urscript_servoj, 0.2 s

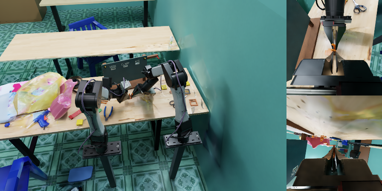R joints 18 118 77 -39 -41 89, 336 21 66, -8 66 -74, -94 -31 -17, 6. L joints -11 90 36 15 48 43, 324 52 76, 35 -83 -42, -94 -31 -17, 7. Camera -539 74 974, 69 -10 -72, -14 -99 0
servoj([0.3057, 2.0682, 1.3388, -0.6835, -0.7149, 1.5517]) # right
rq_move(236) # right
servoj([-0.1954, 1.5779, 0.6213, 0.2565, 0.8429, 0.7539]) # left
rq_move(236) # left

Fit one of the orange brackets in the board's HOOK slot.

servoj([0.2989, 2.0594, 1.3276, -0.7048, -0.7214, 1.5336]) # right
rq_move(197) # right
servoj([-0.1981, 1.5736, 0.6175, 0.2560, 0.8298, 0.7529]) # left
rq_move(255) # left
